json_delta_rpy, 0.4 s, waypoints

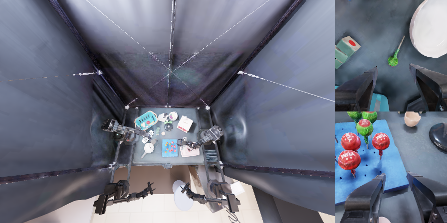R -67 -103 48, 30 82 -50, 95 -26 15, 31. L -36 214 102, -3 -15 -99, -78 62 -7, 49. Camera -252 44 1246, 44 -3 -90, 0 -100 3

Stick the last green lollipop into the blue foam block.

{"right": {"position": {"x": -4.3, "y": 6.3, "z": 0.2}, "rotation": {"roll": -3.3, "pitch": 6.8, "yaw": -8.8}, "grip": 0.50}, "left": {"position": {"x": 19.6, "y": 17.2, "z": 1.1}, "rotation": {"roll": 9.1, "pitch": -1.7, "yaw": -1.1}, "grip": 0.81}}
